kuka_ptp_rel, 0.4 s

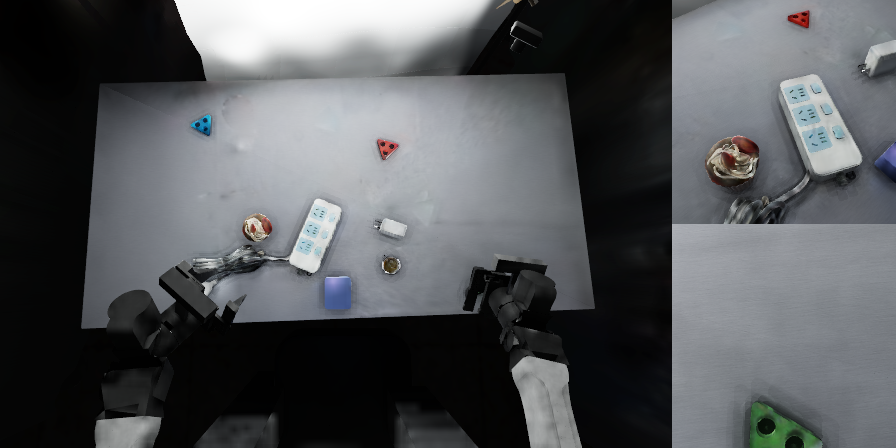R joints -13 109 71 -24 -3 -5, 403 -341 31, 47 -7 -88, -14 -99 0, 74. L joints 5 94 74 -24 35 30, 428 203 168, 62 -53 -58, -64 -76 0, 74. Camera 437 -7 910, 15 0 -99, -1 -100 0

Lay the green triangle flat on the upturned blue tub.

R: PTP_REL {A1 -0.13, A2 3.01, A3 1.16, A4 0.73, A5 -0.15, A6 0.19}
L: GRIP(73.7)
